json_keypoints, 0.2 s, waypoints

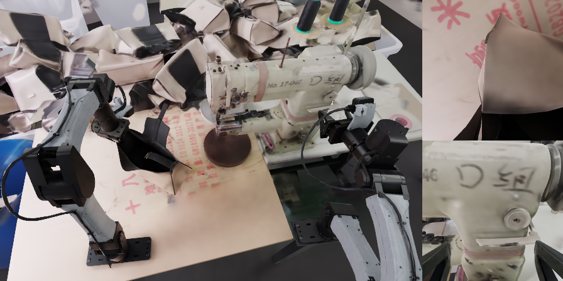R 263 -348 297, 98 8 -17, 8 -100 -1, 79. L 329 325 162, 1 -1 -100, -35 -94 0, 15. Camera -152 44 850, 54 -4 -84, -10 -100 -2
{"right": {"points": [144.8, -356.8, 317.7, 258.9, -298.1, 297.2, 266.4, -397.3, 296.5]}, "left": {"points": [328.4, 325.4, 282.4, 323.1, 308.4, 162.5, 335.2, 340.9, 162.4]}}

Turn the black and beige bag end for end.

{"right": {"points": [144.8, -356.6, 317.6, 258.9, -297.7, 297.1, 266.4, -397.5, 296.3]}, "left": {"points": [339.6, 304.8, 281.3, 333.6, 296.1, 161.3, 344.9, 312.6, 161.2]}}
